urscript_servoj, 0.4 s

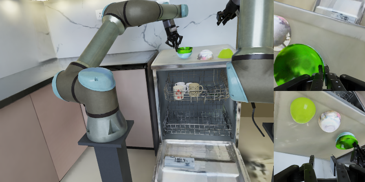R joints 79 -72 98 -160 -61 -27, 752 -180 -405, 68 37 -63, -48 88 0, 35. L joints 71 -34 36 -98 -102 -39, 847 97 -562, 2 -23 -97, -34 92 -22, 6. Camera -564 -4 -329, 90 28 -34, 25 -96 -12
servoj([1.3843, -1.2554, 1.7093, -2.7931, -1.0688, -0.4691]) # right
rq_move(153) # right
servoj([1.2377, -0.5952, 0.6264, -1.7098, -1.7880, -0.6763]) # left
rq_move(239) # left

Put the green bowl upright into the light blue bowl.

rq_move(154) # right
servoj([1.2377, -0.5952, 0.6293, -1.7117, -1.7880, -0.6756]) # left
rq_move(242) # left
